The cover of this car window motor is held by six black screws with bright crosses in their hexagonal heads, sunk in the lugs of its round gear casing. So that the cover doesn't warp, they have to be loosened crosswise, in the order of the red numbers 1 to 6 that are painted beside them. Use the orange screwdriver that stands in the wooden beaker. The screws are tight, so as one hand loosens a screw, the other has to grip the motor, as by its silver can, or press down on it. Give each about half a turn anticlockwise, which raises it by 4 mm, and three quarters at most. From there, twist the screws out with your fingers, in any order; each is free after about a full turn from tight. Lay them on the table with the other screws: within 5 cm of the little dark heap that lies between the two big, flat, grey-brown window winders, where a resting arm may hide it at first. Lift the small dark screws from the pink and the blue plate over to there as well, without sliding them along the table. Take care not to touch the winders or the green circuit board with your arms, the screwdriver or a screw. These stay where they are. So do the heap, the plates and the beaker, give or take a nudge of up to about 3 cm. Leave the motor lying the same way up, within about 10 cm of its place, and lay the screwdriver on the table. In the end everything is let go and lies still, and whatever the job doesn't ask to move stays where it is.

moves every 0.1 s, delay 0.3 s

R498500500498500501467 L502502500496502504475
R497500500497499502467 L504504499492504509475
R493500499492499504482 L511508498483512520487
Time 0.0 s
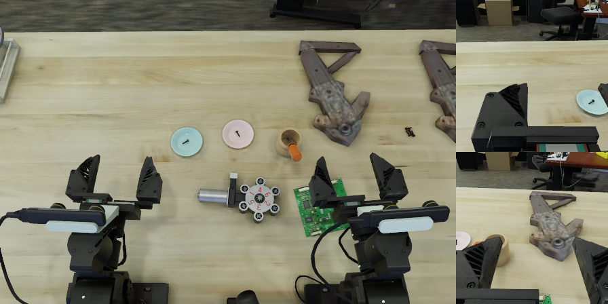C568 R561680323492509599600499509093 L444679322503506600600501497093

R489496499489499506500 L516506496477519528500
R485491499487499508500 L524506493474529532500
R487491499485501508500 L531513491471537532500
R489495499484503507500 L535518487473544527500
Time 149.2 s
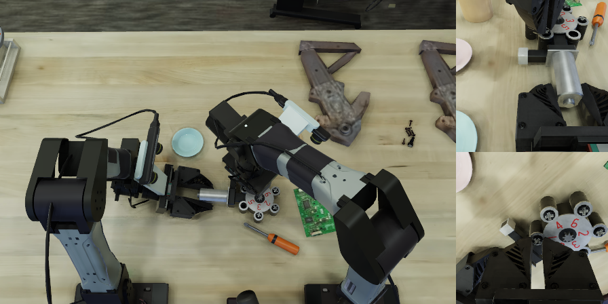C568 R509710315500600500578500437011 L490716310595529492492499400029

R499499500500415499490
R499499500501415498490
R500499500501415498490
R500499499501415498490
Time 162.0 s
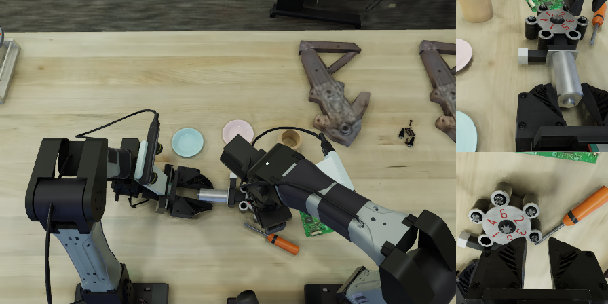C568 R518708298501600498534498406026 L490716310595529492492499400029

R496496505503499503500
R496497505503500503500
R496498505503500503500
R495500505503500503500
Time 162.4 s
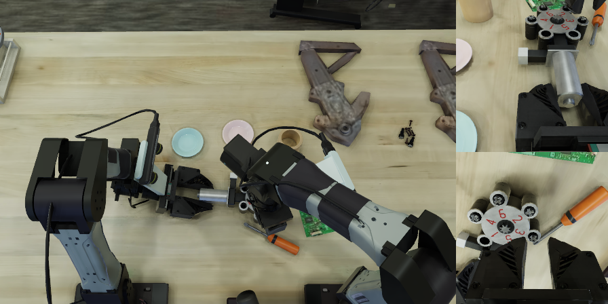C568 R519708297502600497534497406026 L490716310595529492492499400029

R496500505503500503500
R496501505503500503500
R496501504502500502500
R497501503502500502500
R497501503
R497501503502500502500
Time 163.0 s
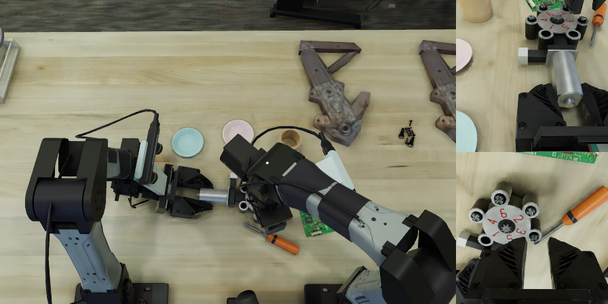C568 R518708298502600498534497406026 L490716310595529492492499400029

R497501503
R499501502
hold
hold
hold
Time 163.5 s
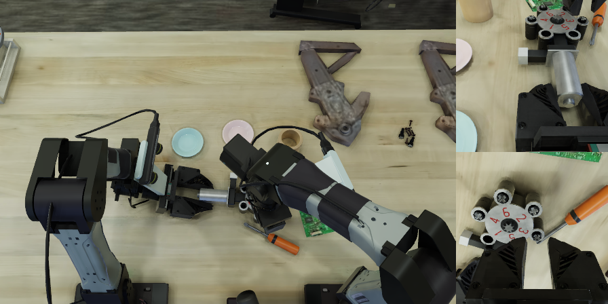C568 R518708298501600499534499406026 L490716310595529492492499400029

hold
hold
hold
hold
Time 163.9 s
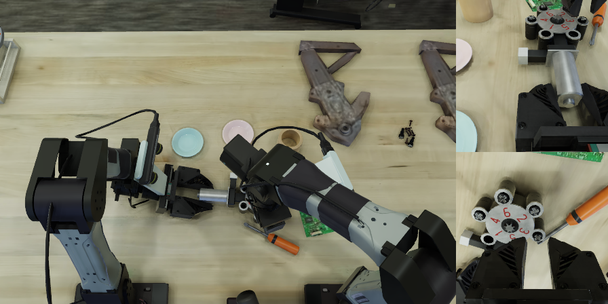C568 R517708298500600499534499406026 L490716310595529492492499400029

hold
R500502499
R501504499
R501506499
R500507500
R499504502
R498502502
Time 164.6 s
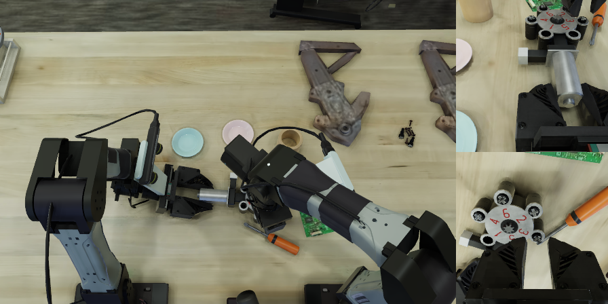C568 R518709298500600499534499406026 L490716310595529492492499400029

R498501502501500501492
R499501501500500500492
R499501501500500500495
hold
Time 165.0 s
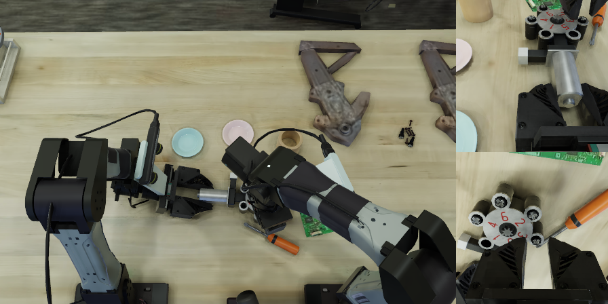C568 R518710298500600499534500406025 L490716310595529492492499400029

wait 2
R499501501
R499502500
R499502500
R500502500
R500502500
R500502499
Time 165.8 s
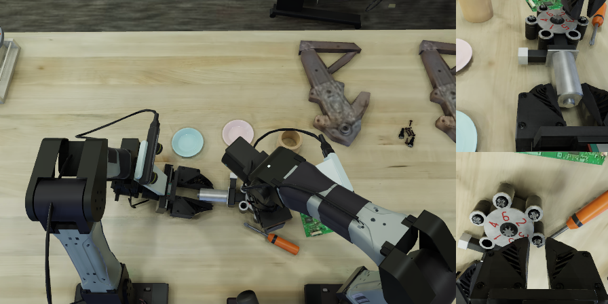C568 R518710298500600500534500406019 L490716310595529492492499400029

R501502499
R501502499
R501502499
R501502499
R501502499
R501502499
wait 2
R500501499500500500481
R500501500500500500481
R500501500500500500489
R500501500500500500489
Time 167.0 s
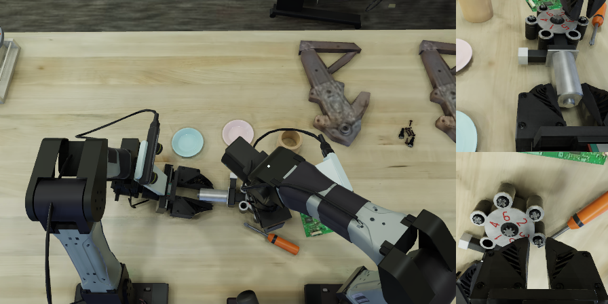C568 R518711299499600500534500406015 L490716310595529493492500400029

R500501500500493500489
R500501500500487500490
R500500500500468500490
R499500501500453499490
R499500501500437499490
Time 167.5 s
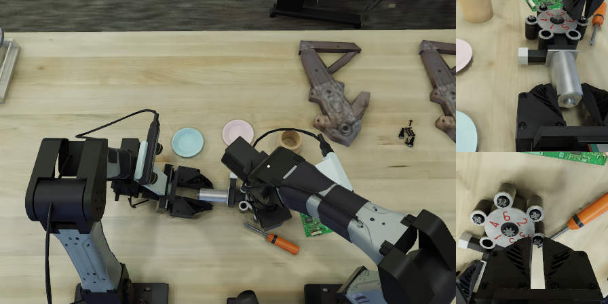C568 R518711299499600500537500407012 L490716310595529493492500400029

R499499501499428499490
R499499501499422499490
R499499500499419499490
R499499500500417499490
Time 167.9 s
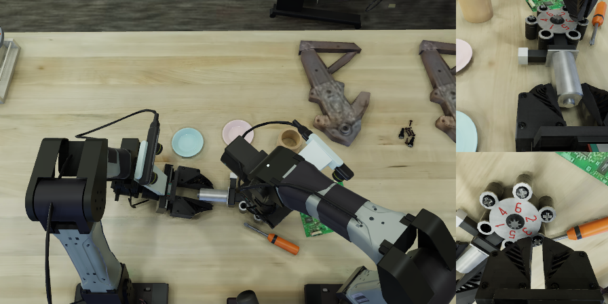C568 R517710299499600501572501431012 L490716310595529493492500400029

R500499500500416498490
R501499501500416498490
R501499500500416498490
R502499500500415498490
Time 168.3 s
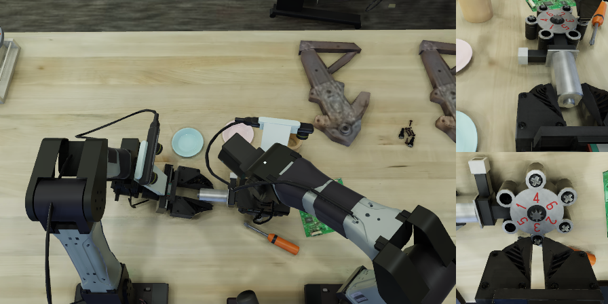C568 R516710299498600500600502499012 L490716310595529493492500400029

R502499500501416498490
R503499500501416497490
R503499500501416497490
R504499500501415497490
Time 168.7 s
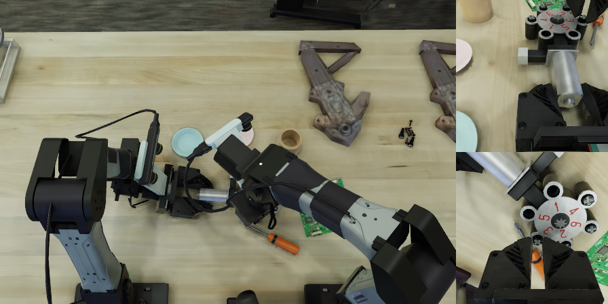C568 R515710299498600499570502571012 L490716310595529493492500400029

R504499501501415498490
R504499501501419498490
R504499501501423499490
R503499501501437499490
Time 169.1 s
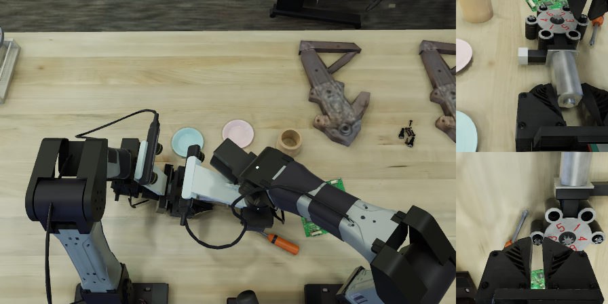C568 R515710298499600499498501600012 L490716310595529493492500400029

R503499501502448499490
R502489501502466500490
R502479502502478500490
R502465502502488500490
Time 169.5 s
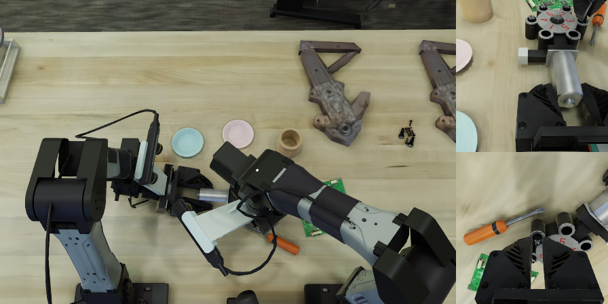C568 R516710297500600498435501576012 L490716310595529493492500400029

R502452502502494500490
R507455504503501500490
R513465505504508500490
R533478510506525499490
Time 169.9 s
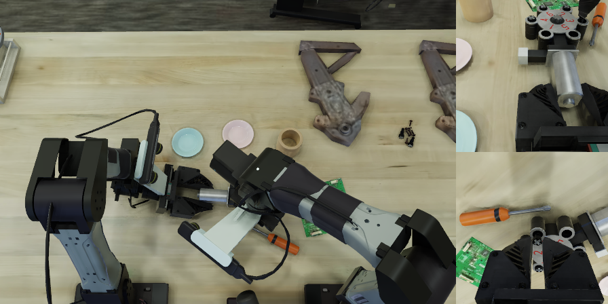C568 R516706298502600498419502559012 L490716310595529493493499400029

R549485518509540498490
R565488527514556500490
R574490532518565501490
R575491537523570504490
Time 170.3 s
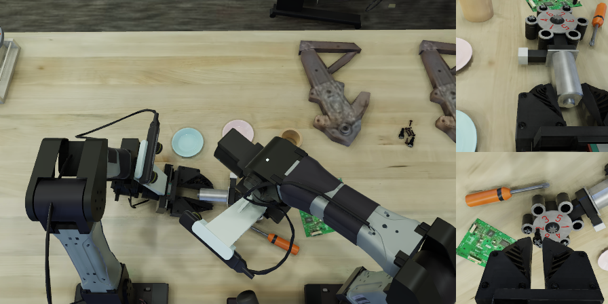C568 R521699302504600504426500568012 L490716310595529493493498400029

R573491542527571506490
R572490545530570510490
R571489549533570512490
R571488552536568516490
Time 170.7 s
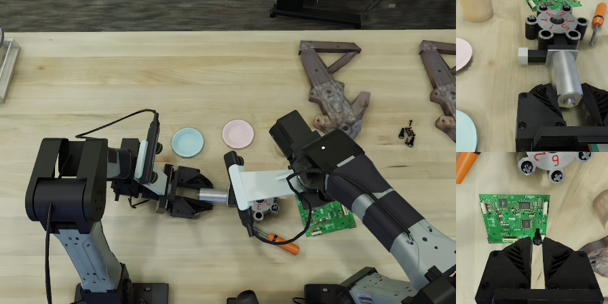C568 R547698311513598514482489598012 L490716310595529493493499400029

R570487555539567517490
R571486557542565520490
R570483561545563522490
R570485563547560525490
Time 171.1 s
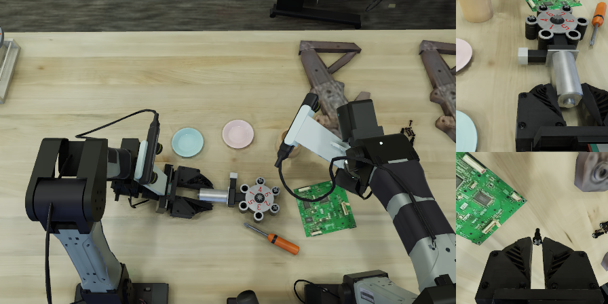C568 R573700321522594525553467578012 L490716310595529493492499400029

R570489565549558527490
R562499562547550527490
R555505560546544525490
R539508554539531519490
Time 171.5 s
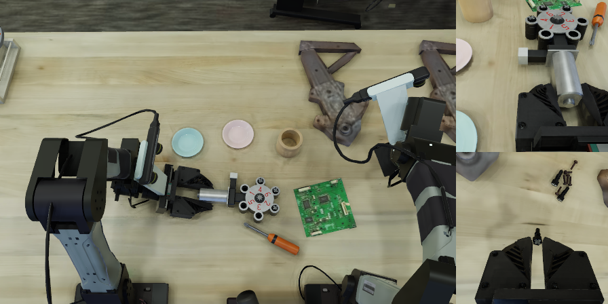C568 R600701332530587539592463512012 L490716310595529493492499400029

R528505548534522513490
R517496541527512507490
R509493533521506503490
R502493525514501502490
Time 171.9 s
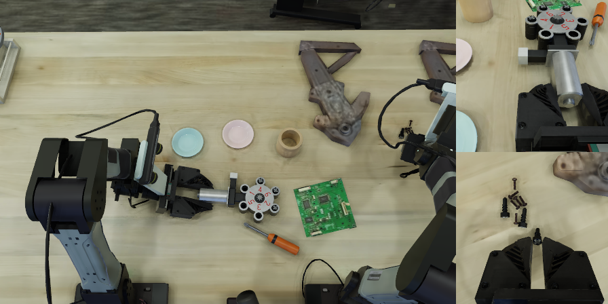C568 R617712340533581548591487460012 L490716310595529493492499400029

R500494518510500502490
R499494514508499502490
R498494512507499502490
R498494511506499502490
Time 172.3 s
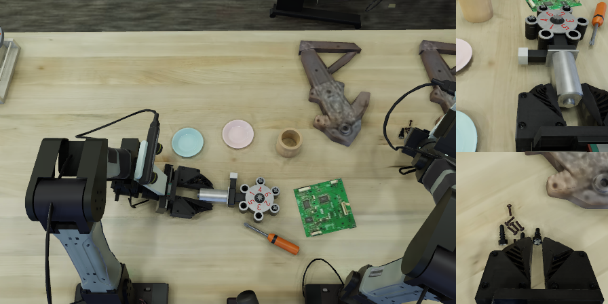C568 R620713347535575556587495452012 L490716310595529493492499400029

R498494511506499502490
R498493511506499502490
R498494510505499502490
R499494507504499501490
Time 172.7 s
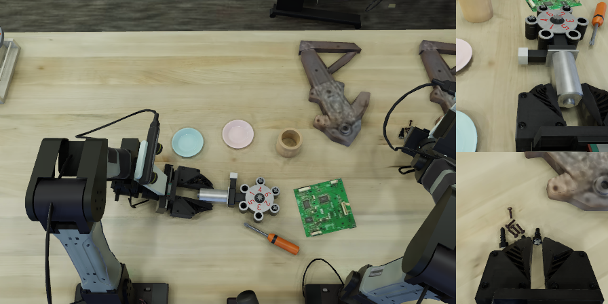C568 R620713347535574558587496451012 L490716310595529493492499400029

R501494506503500500490
R503494504
R504494503
R504494503
